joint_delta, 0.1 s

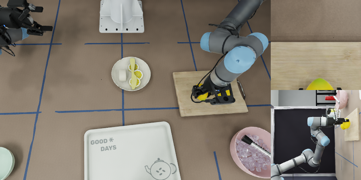R joints 40 -86 90 45 113 118, 334 -274 305, 6 100 0, 0 0 -100, 87. L joints -51 -115 -86 -103 -123 -52, 561 363 60, 0 0 -100, 3 -100 0, 55. Camera 854 -1 801, -41 7 -91, 6 100 5

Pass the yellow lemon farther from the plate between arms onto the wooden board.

R500500500500500500501 L508499517484504494460
